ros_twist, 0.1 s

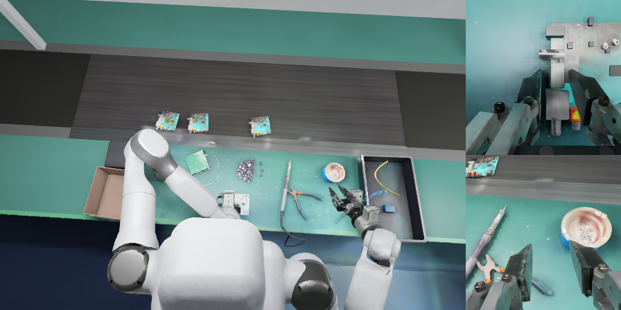R 321 -417 148, 72 23 -66, 28 -96 -4, 38. L 253 -2 15, 36 0 -93, 0 -100 0, 27. Camera 62 -25 1263, 32 2 -95, 6 -100 0

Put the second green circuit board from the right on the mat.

right_twist: {linear: {x: 0.086, y: 0.201, z: -0.051}, angular: {x: -0.09, y: 0.55, z: -0.35}}
right_gripper: {position: 0.018}
left_twist: {linear: {x: 0.003, y: -0.003, z: 0.115}, angular: {x: -0.02, y: -0.01, z: -0.01}}
left_gripper: {position: 0.028}
